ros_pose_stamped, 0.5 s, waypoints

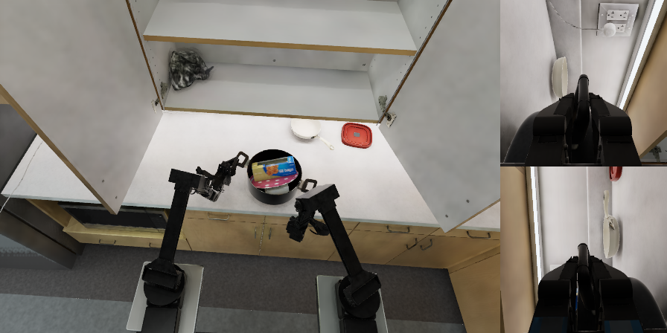R 425 -214 125, 92 -39 0, 0 1 -100, 12. L 568 121 118, 92 -39 -2, 2 -1 100, 14. Camera -176 42 1183, 56 1 -83, 5 -100 2
right_pose: {position: {x: 0.4255, y: -0.2144, z: 0.1250}, orientation: {x: -0.390, y: 0.591, z: -0.587, w: 0.393}}
right_gripper: {position: 0.0119}
left_pose: {position: {x: 0.5676, y: 0.1212, z: 0.1183}, orientation: {x: 0.595, y: 0.394, z: 0.386, w: 0.584}}
left_gripper: {position: 0.0142}

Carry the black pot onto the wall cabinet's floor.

right_pose: {position: {x: 0.4380, y: -0.2044, z: 0.2986}, orientation: {x: -0.456, y: 0.541, z: -0.537, w: 0.460}}
right_gripper: {position: 0.0000}
left_pose: {position: {x: 0.4993, y: 0.1547, z: 0.2943}, orientation: {x: 0.542, y: 0.463, z: 0.455, w: 0.534}}
left_gripper: {position: 0.0000}
